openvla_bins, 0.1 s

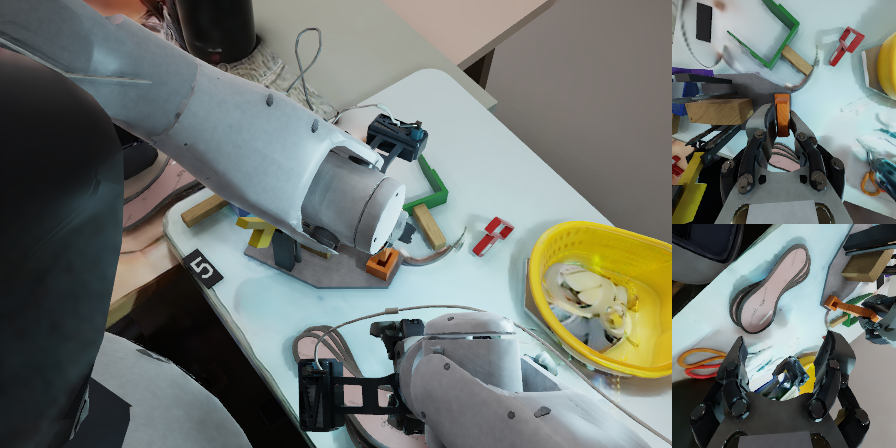R 65 166 820, -18 17 97, -3 -99 17, 93. L 65 2 963, 24 10 97, 89 38 -26, 17. Camera 986, 0 -54 -84

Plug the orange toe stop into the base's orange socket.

130 135 135 117 135 148 188 128 128 129 128 128 128 0
